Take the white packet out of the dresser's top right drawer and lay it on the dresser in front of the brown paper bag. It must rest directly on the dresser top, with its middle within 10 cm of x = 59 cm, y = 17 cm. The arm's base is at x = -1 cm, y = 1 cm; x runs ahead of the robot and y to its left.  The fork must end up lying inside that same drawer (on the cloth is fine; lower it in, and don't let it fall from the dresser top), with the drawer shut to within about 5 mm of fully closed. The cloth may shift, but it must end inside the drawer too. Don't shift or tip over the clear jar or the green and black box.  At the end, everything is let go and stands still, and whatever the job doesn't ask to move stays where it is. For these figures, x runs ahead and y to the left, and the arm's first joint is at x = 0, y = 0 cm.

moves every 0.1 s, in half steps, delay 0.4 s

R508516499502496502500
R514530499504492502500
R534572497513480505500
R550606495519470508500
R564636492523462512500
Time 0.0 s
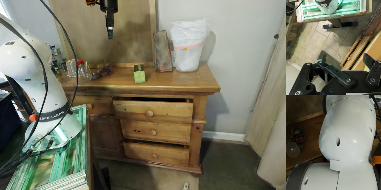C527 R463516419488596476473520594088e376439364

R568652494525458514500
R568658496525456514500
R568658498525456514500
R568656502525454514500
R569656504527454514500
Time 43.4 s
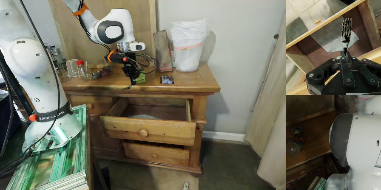C527 R482577427503600504429499570008e411434373

R512682517492508505492
R507670513494504503492
R505658510
R504648504
R504642500
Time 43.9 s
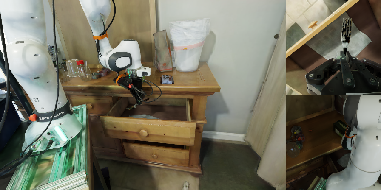C527 R485608426501600502436499577008e440446393

R504622500
R504604500
R504576500
R504552500
R504528498498504500522
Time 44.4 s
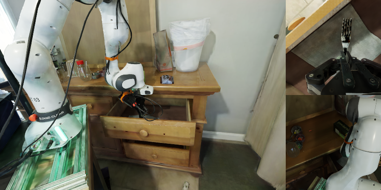C527 R485635428500600501436499577008e458467407

R502512498498504500522
R500502496498502498521
R497498494498502500511
R495498494
R495498494
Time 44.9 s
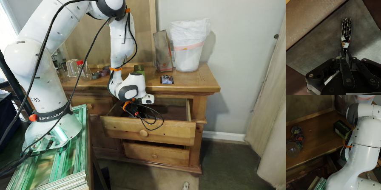C527 R486648428500600501436499577014e465479412

R495498494
R495498494
R495498494
R494498497
R496498496
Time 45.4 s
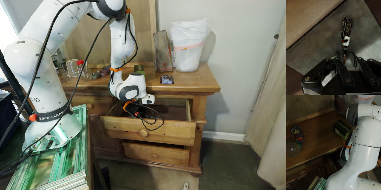C527 R486648428500600501437500578031e465480412

R496498496
R498498498
hold
hold
hold
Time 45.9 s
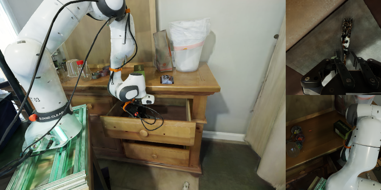C527 R486648428500600500437500578031e464480412

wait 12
R500484498
R500468498
R498426496
R497388494
R495356488
R492336483
R486338459502500500494
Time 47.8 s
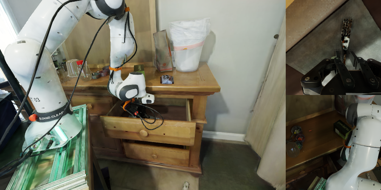C527 R486646428500600500437500578030e463477411

R480346436502500500494
R475370402502500500488
R473392380502498500492
R480426373519492506489
R489452379538486515495
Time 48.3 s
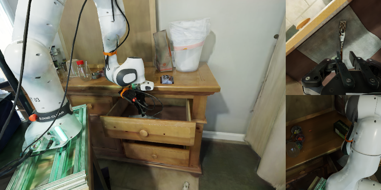C527 R486624426499600500438500578026e453458402

R503482381556482523490e527498269
R518500372573478529495e543528231
R530518371590476534491e554564198
R540532370606474538494e558598171
R548566393601480533500e577630185
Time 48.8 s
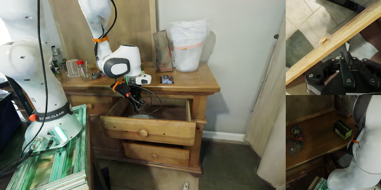C527 R482608408496600503437495578010e442444382

R563596418596486521500e591658208
R568632457583494510500e609688247
R566664498564500500500e618708302
R551646549540504498500
R540610581522500498500
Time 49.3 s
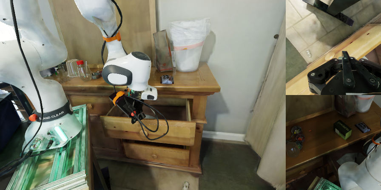C527 R478612389476595520434469568000e448448359

R543564596512498495500
R547534592503498494500
R552518600499502494500
R555510613499504494500
R558510631501506494500
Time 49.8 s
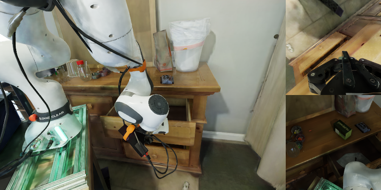C527 R483631386471583548435446554000e462471331

R562512647503508494500
R563514653504510496500
R561516653504510496500
R561516653504510496500
R560516651504510496500
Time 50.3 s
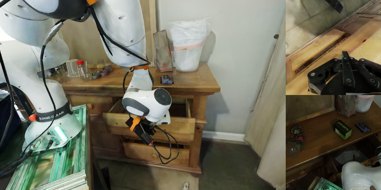C527 R487633401469584546433447552000e469475339

R557516641504512496500
R556516629506512495500
R550516608506512497500
R547516590506512497500
R541516569506512497500
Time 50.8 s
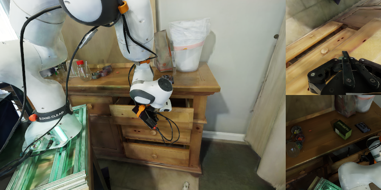C527 R492632424469584545432448551000e476479351

R537516553504512498500
R534516543504512498500
R532514537504510498500
R529514535504510498500
R529514535504510498500
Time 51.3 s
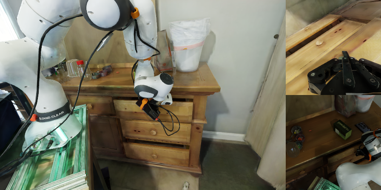C527 R496633438470584545432448551000e479482360

R527514534504510498500
R527514532504510498500
R527514530504510498500
R525514528504510498500
R525514528504510498500
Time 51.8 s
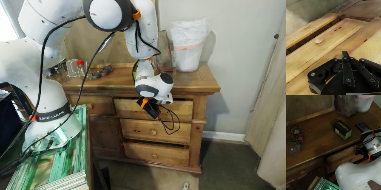C527 R497633440470584545432448552000e479482361

R523512526504510498500
R518510520504506498500
R507506513
R503502510
R501498510
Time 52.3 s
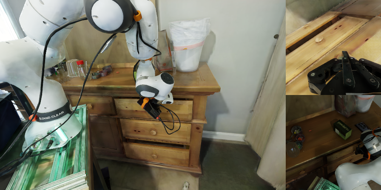C527 R499633442471584546433448553000e480483362

R501496510
R499496510
R499496510
R499496510
R499496510
R499496510
R499496510
R499496510
R498494502
R495490494
R492482475502500500514
R486472453502500500509
R478448438502498500531
R469428425502496500523
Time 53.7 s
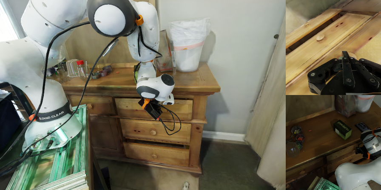C527 R500635443473584547434448554000e481485362

R464408415500494500540
R457392410498492500540
R454396414496490502540
R450404418494490503540
R449426430492490503538
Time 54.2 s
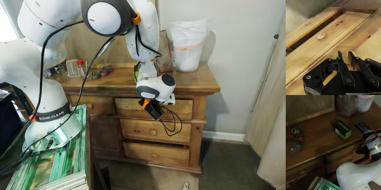C527 R502631440475583550436447555027e479483357

R448446441492490503529
R449464451492490503520
R452478456494490503510
R456484460494490505500
R460486462496492504500
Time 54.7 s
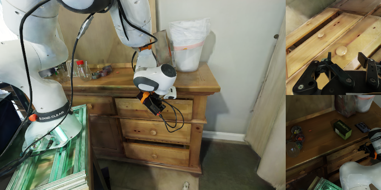C527 R502617432476582552435447555073e471471350

R462488463496492504500
R464488463496492504500
R469488467496492502500
R481488474496496500500
R491490485
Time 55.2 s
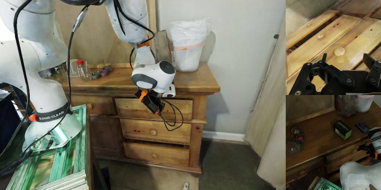C527 R500615431476583550435448555088e469467350

R498494496
R500498504
R503502506
R505504506
R505506506
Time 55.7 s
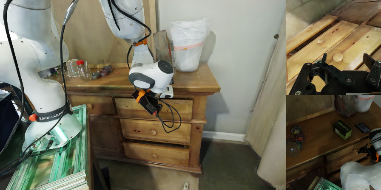C527 R496613425473583548434448554088e466464349

R505506506
R505506506
R505506506
R505506506
R505506506
R504504504
R504504502
R504504500
R502502498
R502502498
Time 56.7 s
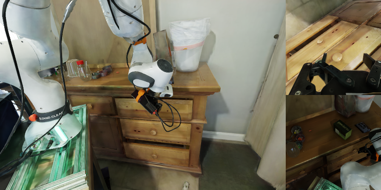C527 R495613426473583548434448554088e465463350

hold
hold
hold
hold
hold
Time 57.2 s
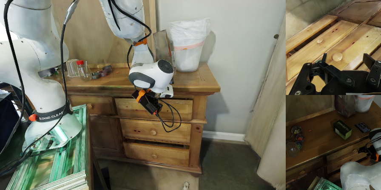C527 R496613426473583548434447554088e466464349

hold
hold
hold
hold
hold
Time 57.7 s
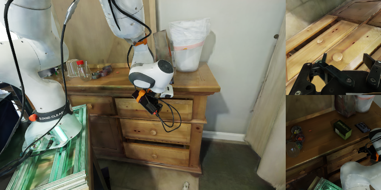C527 R496613426473583548434447554088e466464350

hold
hold
hold
hold
hold
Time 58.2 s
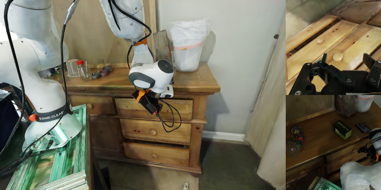C527 R496613426473583548434448554088e466464350

done
